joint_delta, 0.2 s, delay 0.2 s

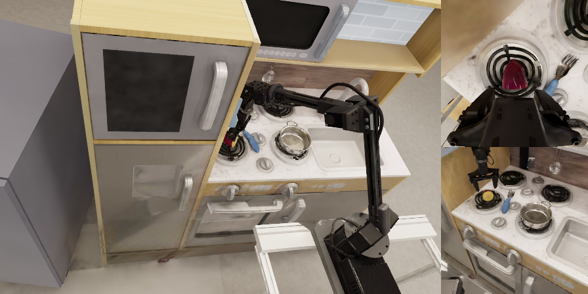R joints 27 39 -9 1 58 -21, 359 186 78, 0 0 -100, 75 -67 0, 50. Camera -188 505 767, 56 -29 -78, -19 -96 22

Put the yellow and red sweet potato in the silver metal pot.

R500529509498463505501
